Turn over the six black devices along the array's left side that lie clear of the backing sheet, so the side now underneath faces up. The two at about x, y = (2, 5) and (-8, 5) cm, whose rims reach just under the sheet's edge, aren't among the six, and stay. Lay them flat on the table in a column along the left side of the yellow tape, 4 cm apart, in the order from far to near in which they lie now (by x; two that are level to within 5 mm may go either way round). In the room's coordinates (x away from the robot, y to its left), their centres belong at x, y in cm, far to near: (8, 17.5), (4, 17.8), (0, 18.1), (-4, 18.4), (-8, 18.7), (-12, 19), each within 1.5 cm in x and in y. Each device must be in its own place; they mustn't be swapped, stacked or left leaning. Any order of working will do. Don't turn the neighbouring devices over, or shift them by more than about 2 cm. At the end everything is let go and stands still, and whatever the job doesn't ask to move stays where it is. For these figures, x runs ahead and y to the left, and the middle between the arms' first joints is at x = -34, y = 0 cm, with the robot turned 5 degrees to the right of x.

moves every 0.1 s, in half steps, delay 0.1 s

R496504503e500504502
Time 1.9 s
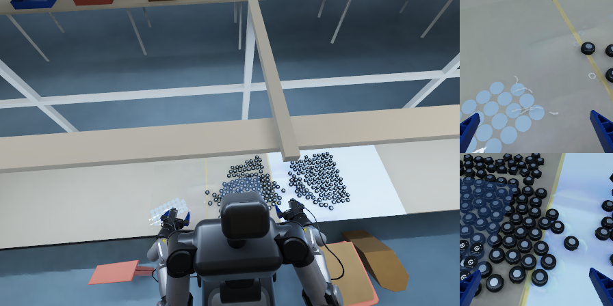C561 R579823345473559576594498535102e591756230 L421826332516558580598500481102e440769219

R479512509499498504500e498516512
R455524518496494512500e497532524
R432536529494492515500e495548538
R408540541496488518500e493560552
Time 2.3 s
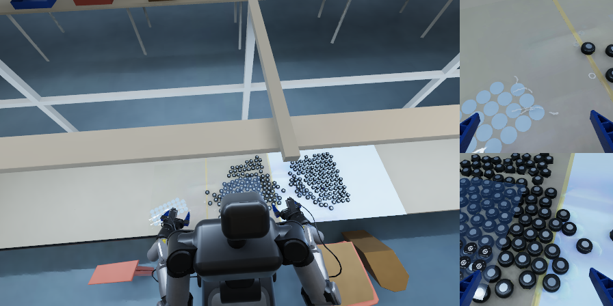C561 R572828348467559574593504538102e590762235 L421826332516558580598500481102e440769219

R379542545493482519500e490566565
R359544548491478519500e486570579
R338538550491472519500e480570594
R323532544490468517500e474566606
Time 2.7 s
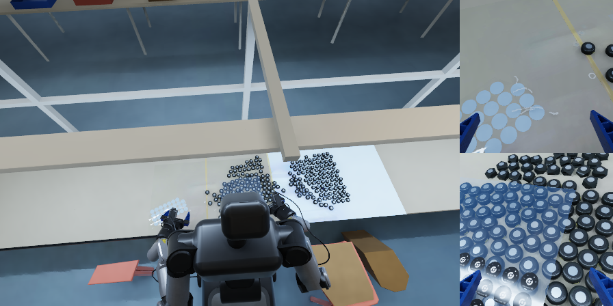C561 R544838357449558563584519551102e587774250 L421826332516558580598500481102e440769219

R314522538491464511500e467558615
R311514528491460505500e462550622
R318508519492458499500e458536626
R331506510495456491500e453524627
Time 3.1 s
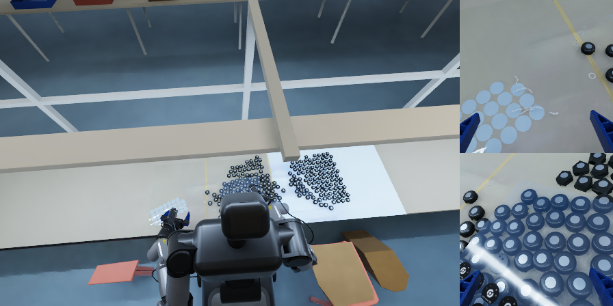C561 R507842362432561542567527569102e580784273 L421826332516558580598500481102e440769219

R350502505498456484500e450512625
R373502500501460480500e447500616
R397500503505464476500e448490604
R421502504510468473500e451482595
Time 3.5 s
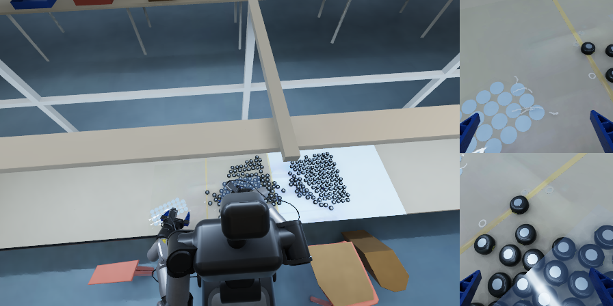C561 R481844362433571522548519585102e570785296 L421826332516558580598500481102e440769219

R440500510512472471500e455476583
R458500513512478473500e459476569
R470496516511484479500e465478552
R482498512510488483500e475482537
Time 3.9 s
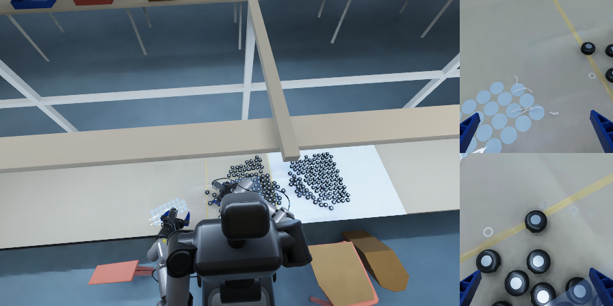C561 R472844365444581518536504593102e563782310 L421826332516558580598500481102e440769219

R491500509507494491500e485488522
R496500501e493496509
hold
hold
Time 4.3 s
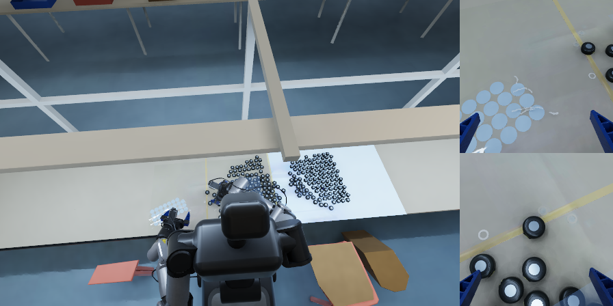C561 R471844366447583519534500594102e560780314 L421826332516558580598500481102e440769219

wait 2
R496510501500500500460 L512500502499498496460
R494520501500500500460 L524498505495496491460
R496522499498500498460 L529498506492494481460e476492497
R496520499498500498468e503488521 L529496508491492475474e462490499
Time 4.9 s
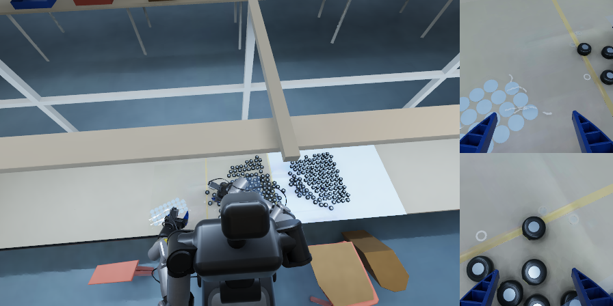C561 R470847366448583519534500594056e559780315 L424826333517559579598491485057e440769220

R494518501500500500481e507486523 L530500502487494474487
R503520504502498498493 L530498504487494474500
R504520502 L527496508489492474500
R502520502 L525496509489492474500e475500509
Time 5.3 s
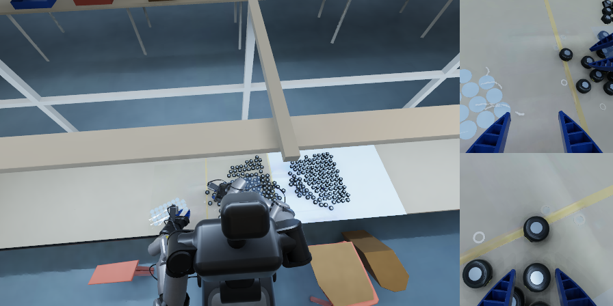C561 R469850366447583519534500594037e559778317 L431826333525562574595470493044e435769221

R498518500e502490514 L527496508489492474500e471498508
R496516498e502488516 L529496506489492474500
R505512505502498498480 L531496506487492472500
R506506503500500498480 L529496508489492472500
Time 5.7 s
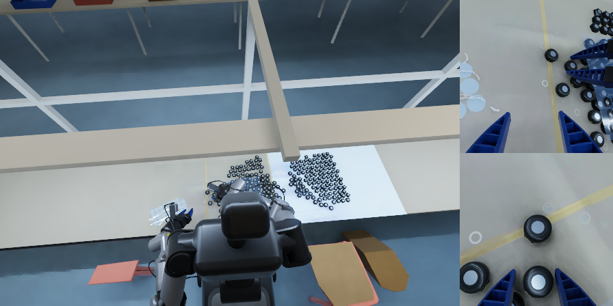C561 R468853366447583519534500594028e559777319 L436826334533563570587451504044e432770223

R504502502500500500490 L527496508489492474500
R504502502500500500493 L528498506487490474500e484504512
R504490499498502504493e519490512 L529496508489490472500e483504510
R504478497495504509493e530490514 L529498506489492472500
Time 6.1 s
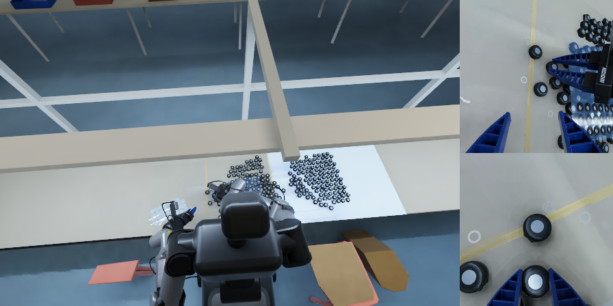C561 R468853365446582518535502594024e561777319 L442825335540561568575435514044e430772225

R505472495494502517490 L528500506487492472500
R503474490491504525490 L528498506487492474500
R507480489488508527504 L528498506487492474500
R508480487488508527500 L529496506489490472500
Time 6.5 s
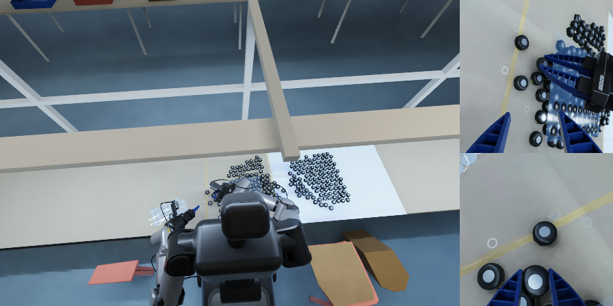C561 R468847363434573515536514592024e568777318 L448824336548559565559424526044e429774228

R506478485488508529490 L529498508489490472500
R508480485488508529490 L529498506487490472500e491504511
R510482485486508526504 L529496506487490472500e489504509
R510482485486508526500 L528498504487492472500
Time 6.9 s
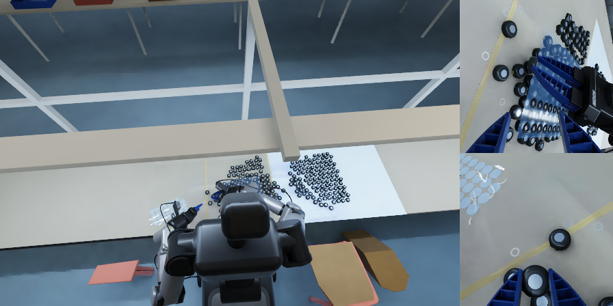C561 R468841359420559512535530589024e575779313 L454824337555554564540416537044e429776230

R508482487488508527490 L526498505487492472500
R512486485486510526490 L522498505489492472500
R510486485486510526504 L518498504489490472500
R508486483486508526500 L514500504487490472500
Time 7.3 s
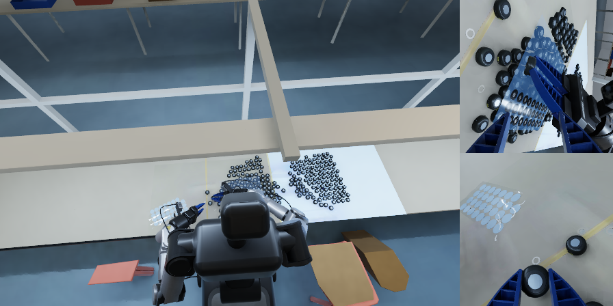C561 R469837356410542512531543585024e577781305 L458823338561548563519414547044e429777232

R504484482486508528490 L512500502487492472500e489500507
R506484483484510528490 L510500503487490472500e487498504
R506484483485508526504 L510500501487490472500
R506486483486508526500 L510500501487492474500
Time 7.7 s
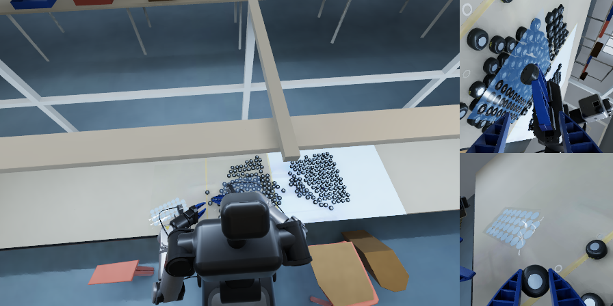C561 R469832351404523512524557579024e575785297 L460823339565540564498416555044e429778233

R505492493492506517490 L506500501492496485500
R505496491490506513490 L506498503494496485500
R503486490491506519504 L508498503492492481500
R504492486492504517500e493504491 L506500503492492483500
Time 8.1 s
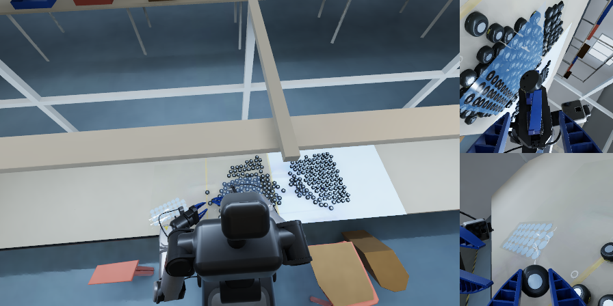C561 R470829349402510514518564575024e572787293 L462823339568536565484421560044e429778234

R503494490490506515490e497502496 L506500501492494483500e490496501
R504494488492504513490 L506500501494496483500e486496502
R504494488492502513504 L504502499494496487500
R503494492492504513500 L504500501493496489500
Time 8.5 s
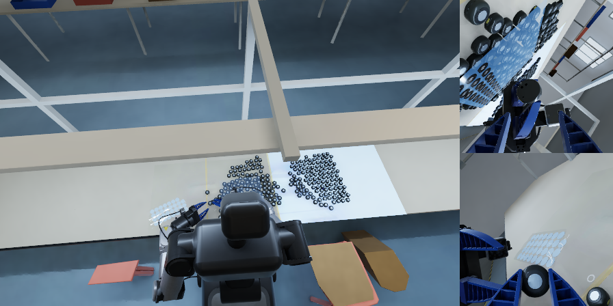C561 R470827346401500516512570570024e570787291 L463823339569531566473427562044e429778234

R503496494495504509490 L506500501495496489500
R503496494495502507490 L508500501497498492500
R502494496497502506504 L508500501497498494500
R502494496497502506500e510498501 L506498503497498494500
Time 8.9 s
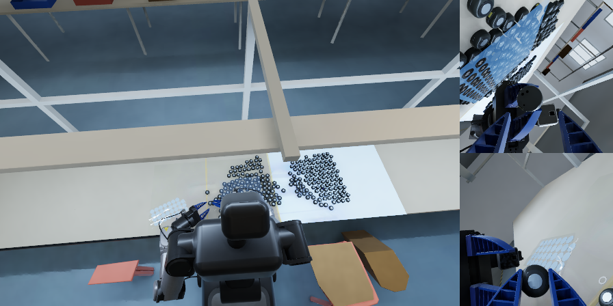C561 R470825345402495518509572568024e569788290 L464823339569529566468430564044e429778234

R503494494497502506490e512498504 L506498501499498494500e490496501
R503502490498500502490 L506500501499498496500e488496500
R502502496498502502504 L504502499
R502500496 L504500499498500498500
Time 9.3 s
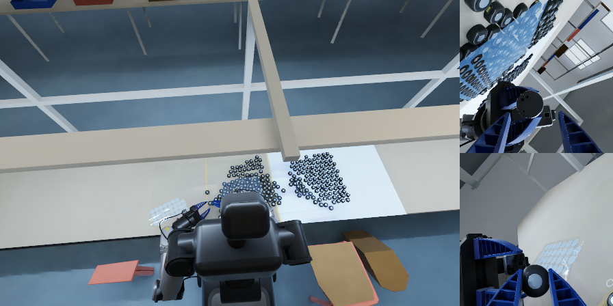C561 R470824344402492519507574567024e570787290 L465822340569527567465432564044e428778234

R502496496500500502490 L506500499
R501492496 L506500501
R501494496498502502504 L506500501498500498500
R503494494e516496502 L506500501
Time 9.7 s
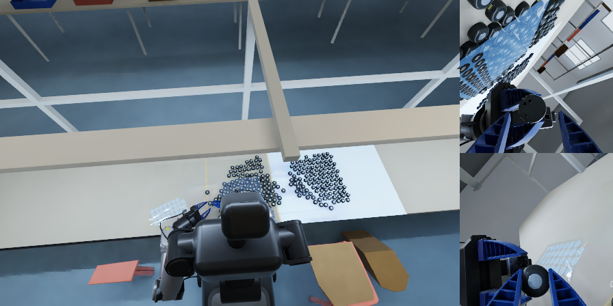C561 R470822343402491519506574567024e570787289 L465822339569527567464433565044e429778234

R503496494498502502490e518496504 L506498503500498498500
R501498492 L506498503
R500498498500498500504 L506500501e492496501
Le490496501
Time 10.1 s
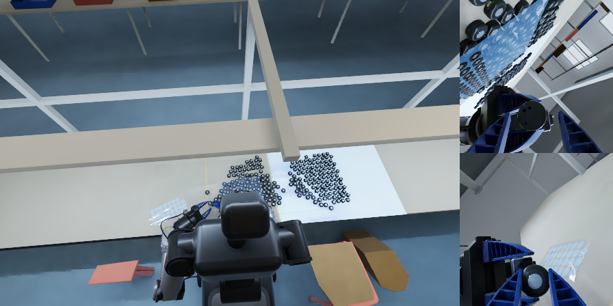C561 R470821342402490520506575566024e572787289 L466822340569527568463433564044e429778234

R502502500500500500490
R502502500
R502502500500502500504
hold
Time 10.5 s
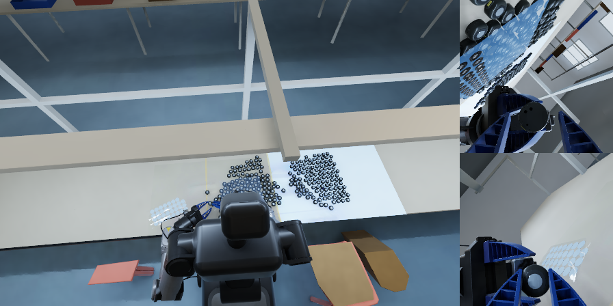C561 R470822342402490519506575566024e572787289 L466822340569527567463433565044e428778234

R502502500500500500490
hold
R502500502500500500504
hold
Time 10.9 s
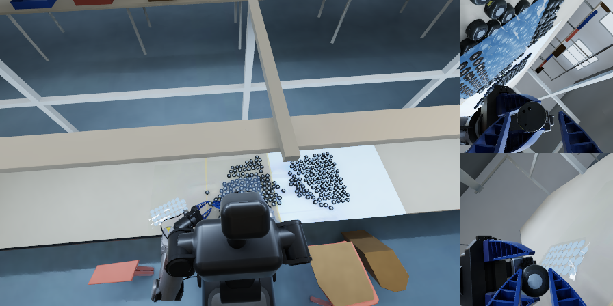C561 R470822342402490519505575566024e572787289 L466822340569527567463433565044e428778234

R502500502500502500490
L508502503
R502500502500500500504 L515504506
L519502509
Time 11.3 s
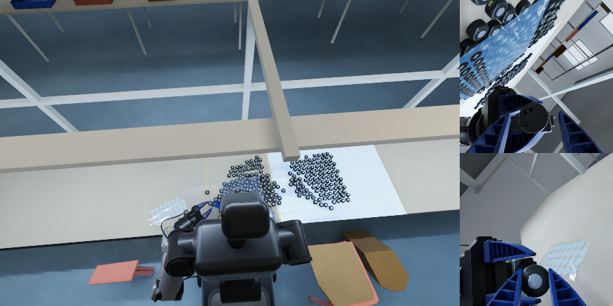C561 R470822342402490519506574566024e572787289 L468823340569527567463433565044e428778234

R502502502500500500490 L519498509
L513496506
R502500502500502500504 L509496505
L505498505500500498473
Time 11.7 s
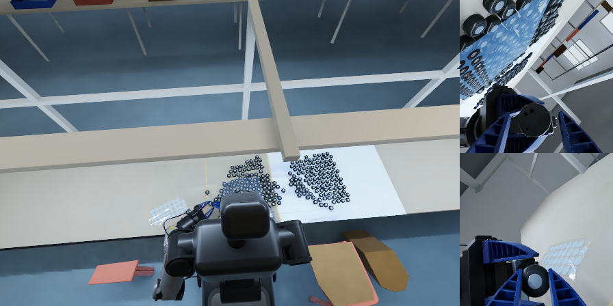C561 R470822342402490519506574567024e572787289 L470823341569527567463433565044e429779235

R502500502500500500490e509496509 L504498502500500498473
Re509496509 L502500502500500500486e490496501
R502502500500500500504 L502500500500500500494e490496501
R502502500500500500514 L502502498500500500494
